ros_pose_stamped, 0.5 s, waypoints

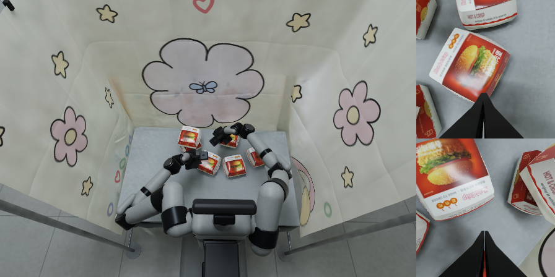R 500 8 132, -11 46 -88, 70 67 26, 1. L 374 97 129, 16 -53 -83, -99 -7 -14, 0. Camera -169 44 1326, 51 1 -86, 2 -100 0
right_pose: {position: {x: 0.4999, y: 0.0079, z: 0.1317}, orientation: {x: -0.354, y: -0.903, z: -0.200, w: 0.139}}
right_gripper: {position: 0.0006}
left_pose: {position: {x: 0.3743, y: 0.0966, z: 0.1291}, orientation: {x: 0.686, y: -0.667, z: 0.253, w: 0.142}}
left_gripper: {position: 0.0000}

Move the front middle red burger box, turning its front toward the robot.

right_pose: {position: {x: 0.5072, y: 0.0042, z: 0.1231}, orientation: {x: -0.388, y: -0.892, z: -0.192, w: 0.132}}
right_gripper: {position: 0.0013}
left_pose: {position: {x: 0.3661, y: 0.0952, z: 0.1190}, orientation: {x: 0.694, y: -0.660, z: 0.252, w: 0.136}}
left_gripper: {position: 0.0015}
